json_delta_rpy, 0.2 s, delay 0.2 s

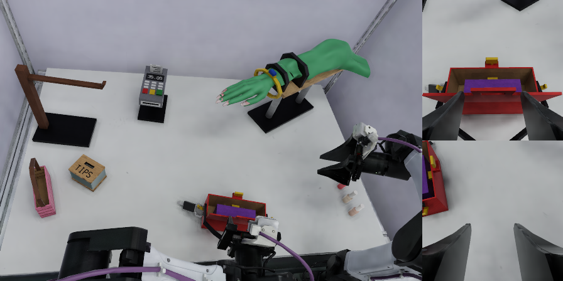R 275 -286 202, 43 83 -35, 89 -46 -1, 50. L 130 -40 170, 97 -21 -7, -21 -98 1, 67. Camera -118 200 859, 56 -21 -80, -11 -98 18

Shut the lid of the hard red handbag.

{"left": {"rotation": {"roll": -0.1, "pitch": -0.2, "yaw": 0.1}, "grip": 0.32}}
